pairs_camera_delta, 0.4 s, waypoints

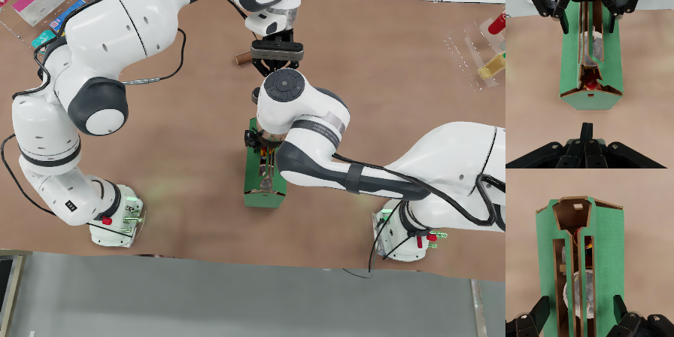R 48 -53 853, -1 26 96, 100 8 -1, 76. L 60 -241 857, -3 65 76, -100 -7 2, 0. Camera 1114, 1 -26 -96

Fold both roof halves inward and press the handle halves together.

R: position x=-3 y=+3 z=+8 rotation rx=+0.0 ry=+0.1 rz=-0.6 grip=-34 | L: position x=+0 y=+0 z=+0 rotation rx=+0.0 ry=+0.0 rz=+0.0 grip=+1
